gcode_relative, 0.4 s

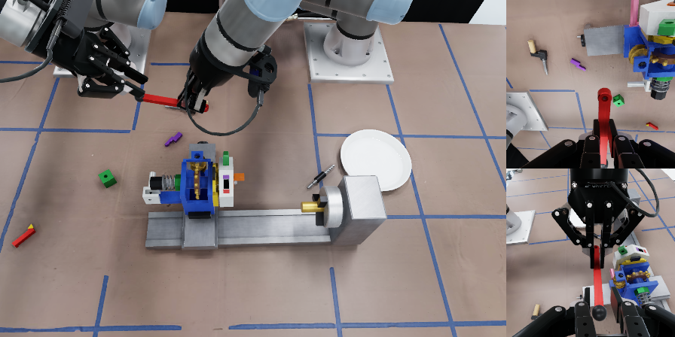R 424 -153 302, 1 72 -69, 99 -9 -8, 28. L 428 -75 265, -11 -47 -88, 99 -9 -8, 12. Camera 869 17 792, -49 6 -87, 2 100 5

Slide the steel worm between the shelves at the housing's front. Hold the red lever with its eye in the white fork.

T1 G91 G1 X0.2 Y8.6 Z-8.0 A0.0 B0.0 C0.0 S27.8
T2 G91 G1 X0.0 Y0.0 Z0.0 A0.0 B0.0 C0.0 S0.2
